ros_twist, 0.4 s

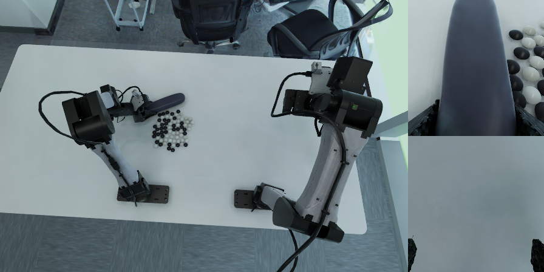R 274 -282 326, 50 -3 -86, -4 -100 1, 94. L 372 242 14, 34 -78 -52, -91 -42 4, 52. Camera -28 -6 886, 31 1 -95, 6 -100 1

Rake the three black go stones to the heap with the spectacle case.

right_twist: {linear: {x: 0.000, y: 0.000, z: 0.000}, angular: {x: 0.00, y: 0.00, z: 0.00}}
right_gripper: {position: 0.094}
left_twist: {linear: {x: 0.081, y: 0.085, z: 0.000}, angular: {x: 0.00, y: 0.00, z: 0.34}}
left_gripper: {position: 0.050}
